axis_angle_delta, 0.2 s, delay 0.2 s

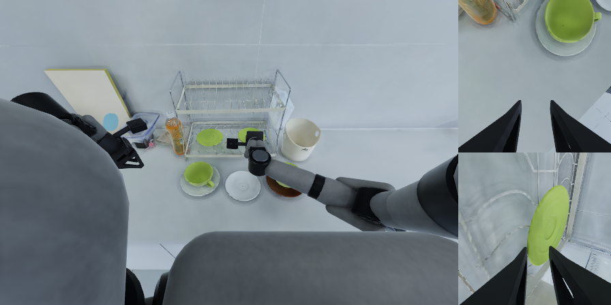R 598 -40 75, 79 -5 -62, 62 -2 79, 25. L 400 356 171, 21 -31 -93, -73 -68 7, 34. Base. Camera 63 61 564, 70 1 -72, 0 -100 0

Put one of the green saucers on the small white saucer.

right position: 0.8 -0.1 -0.7; gripper: 2.6
left rotation: -0.62 -0.08 -0.78 0.1; gripper: 3.5
base: 0.0 0.0 0.0
